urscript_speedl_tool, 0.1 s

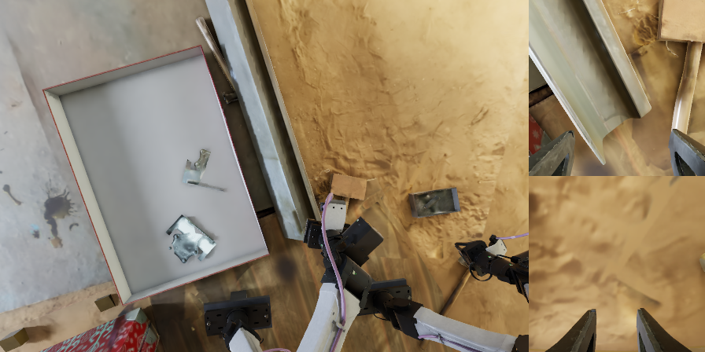R 756 816 -301, 7 100 4, 53 0 -85, 26. L 219 701 -174, 7 98 20, 99 -5 -12, 62. Camera 904, 8 100 -5, 100 -8 0

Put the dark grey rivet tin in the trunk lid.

speedl(in_tool([0.008, -0.088, 0.005, -0.02, -0.02, 0.27]), a=5) # right
rq_move(181) # right
speedl(in_tool([0.015, 0.109, 0.099, -0.02, -0.08, 0.11]), a=5) # left
rq_move(80) # left
